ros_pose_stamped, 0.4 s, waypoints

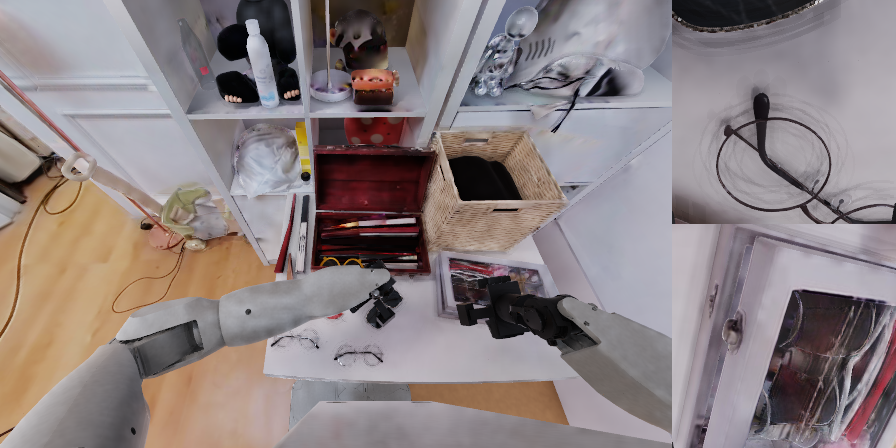R 325 -302 177, 34 -2 -94, 93 14 33, 80. L 390 -4 59, 16 13 -98, -60 80 1, 75. Base. Head 0 58. Camera 160 60 804, 53 0 -85, 0 -100 0
right_pose: {position: {x: 0.3252, y: -0.3019, z: 0.1769}, orientation: {x: 0.648, y: 0.742, z: 0.104, w: 0.136}}
right_gripper: {position: 0.0800}
left_pose: {position: {x: 0.3900, y: -0.0036, z: 0.0590}, orientation: {x: -0.313, y: 0.944, z: 0.036, w: 0.097}}
left_gripper: {position: 0.0752}
base: {forward: 0.0000, left: 0.0000, turn_left: 0.000}
head: {pan: 0.000, tilt: 1.004}

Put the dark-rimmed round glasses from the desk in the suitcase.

right_pose: {position: {x: 0.3254, y: -0.3022, z: 0.1773}, orientation: {x: 0.650, y: 0.741, z: 0.104, w: 0.132}}
right_gripper: {position: 0.0795}
left_pose: {position: {x: 0.3883, y: -0.0036, z: 0.0476}, orientation: {x: -0.310, y: 0.945, z: 0.037, w: 0.096}}
left_gripper: {position: 0.0762}
head: {pan: 0.000, tilt: 1.005}
